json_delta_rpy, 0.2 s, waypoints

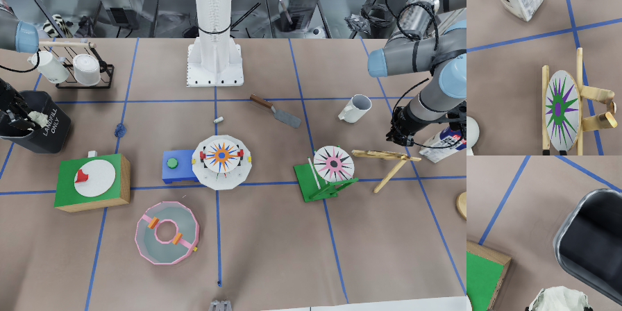R 436 -558 220, -5 -3 -100, -88 -47 6, 53. L 525 563 204, -7 20 -98, 98 -17 -10, 12. Camera 852 -1 823, -41 6 -91, 6 100 4

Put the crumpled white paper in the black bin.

{"right": {"position": {"x": -61.0, "y": -82.4, "z": -5.1}, "rotation": {"roll": -0.3, "pitch": 0.3, "yaw": -0.2}, "grip": 0.15}, "left": {"position": {"x": 0.2, "y": 0.2, "z": 0.0}, "rotation": {"roll": 0.6, "pitch": -0.4, "yaw": -0.5}}}
